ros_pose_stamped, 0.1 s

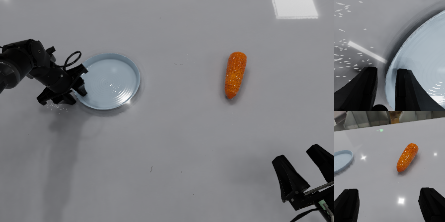R 230 -235 187, 92 36 -17, 31 -91 -28, 71. L 475 265 19, 10 -20 -97, 56 -80 22, 20. Camera 82 19 694, 45 -1 -89, -2 -100 0
right_pose: {position: {x: 0.2301, y: -0.2347, z: 0.1868}, orientation: {x: -0.763, y: -0.035, z: -0.611, w: 0.209}}
right_gripper: {position: 0.0711}
left_pose: {position: {x: 0.4753, y: 0.2647, z: 0.0185}, orientation: {x: 0.947, y: 0.300, z: 0.015, w: 0.112}}
left_gripper: {position: 0.0198}

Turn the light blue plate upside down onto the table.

right_pose: {position: {x: 0.2301, y: -0.2346, z: 0.1867}, orientation: {x: -0.763, y: -0.036, z: -0.611, w: 0.209}}
right_gripper: {position: 0.0699}
left_pose: {position: {x: 0.4755, y: 0.2635, z: 0.0177}, orientation: {x: 0.947, y: 0.300, z: 0.015, w: 0.112}}
left_gripper: {position: 0.0000}
